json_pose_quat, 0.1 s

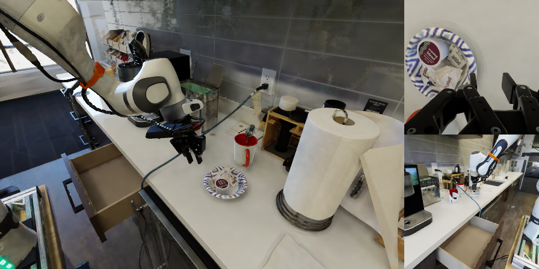R 555 -154 296, 13 -32 -94, -35 87 -34, 38. Camera 244 -578 749, 53 65 -55, 77 -63 0
{"arm": {"position": [0.555, -0.154, 0.296], "rotation": [0.033, -0.185, 0.967, -0.171], "gripper": 0.038}}

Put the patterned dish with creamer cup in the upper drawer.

{"arm": {"position": [0.569, -0.160, 0.297], "rotation": [0.036, -0.191, 0.967, -0.167]}}
